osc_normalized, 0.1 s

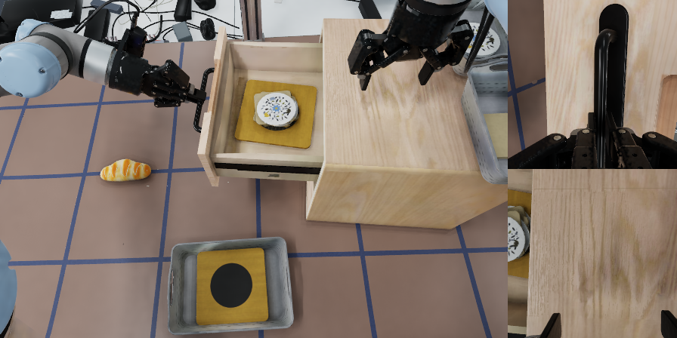R 509 -229 387, 1 -2 -100, 3 -100 2, 89. L 605 110 253, -10 -89 -45, -1 -45 89, 12. Camera 175 -26 807, 42 4 -91, -2 -100 -5

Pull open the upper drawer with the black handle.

[0.000, 0.000, 0.000, 0.000, 0.000, 0.000, -1.00, 0.004, 0.006, 0.000, 0.000, 0.000, 0.000, 1.00]
